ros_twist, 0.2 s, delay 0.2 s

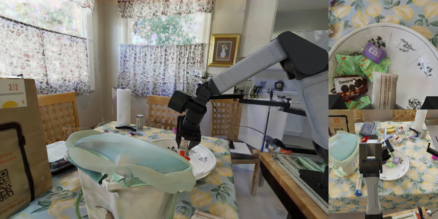R 425 -132 126, 19 -58 -80, -98 -15 -13, 39. Camera 423 456 405, 14 -97 -22, -99 -16 5

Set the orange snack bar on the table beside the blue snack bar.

twist: {linear: {x: -0.112, y: 0.116, z: 0.055}, angular: {x: -0.13, y: 0.02, z: 0.97}}
gripper: {position: 0.037}
